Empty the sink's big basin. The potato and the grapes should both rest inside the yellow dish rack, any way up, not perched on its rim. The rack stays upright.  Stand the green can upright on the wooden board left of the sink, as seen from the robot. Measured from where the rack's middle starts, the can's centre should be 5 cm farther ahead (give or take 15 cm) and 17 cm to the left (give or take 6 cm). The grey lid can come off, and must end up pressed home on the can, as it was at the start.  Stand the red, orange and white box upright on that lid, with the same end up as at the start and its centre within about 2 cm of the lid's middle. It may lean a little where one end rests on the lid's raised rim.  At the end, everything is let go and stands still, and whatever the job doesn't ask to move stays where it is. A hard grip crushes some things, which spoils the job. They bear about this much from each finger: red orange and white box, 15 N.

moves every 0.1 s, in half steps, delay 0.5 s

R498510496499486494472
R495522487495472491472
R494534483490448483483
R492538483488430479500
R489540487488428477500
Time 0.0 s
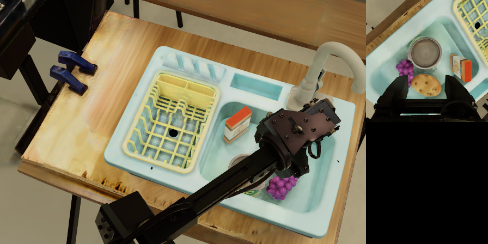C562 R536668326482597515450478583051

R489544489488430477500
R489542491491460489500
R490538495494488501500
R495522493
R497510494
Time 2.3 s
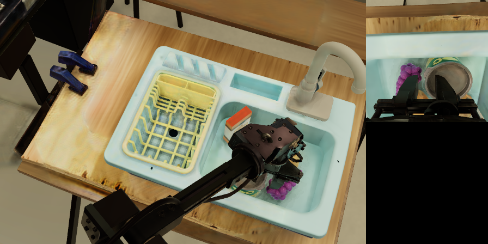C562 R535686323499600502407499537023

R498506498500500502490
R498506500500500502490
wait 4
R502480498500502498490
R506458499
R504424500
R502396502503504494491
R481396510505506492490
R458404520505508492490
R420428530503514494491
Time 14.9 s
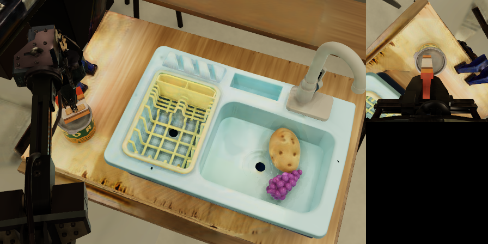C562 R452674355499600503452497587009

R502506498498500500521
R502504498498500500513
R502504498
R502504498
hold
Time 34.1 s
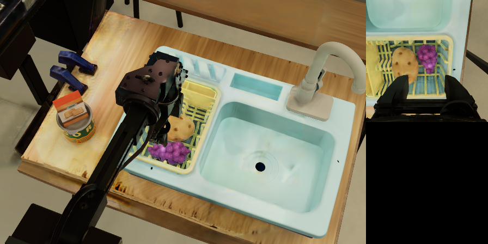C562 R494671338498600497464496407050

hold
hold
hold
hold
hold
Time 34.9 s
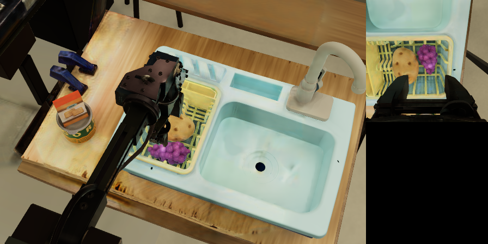C562 R494671338498600497464496407050

done
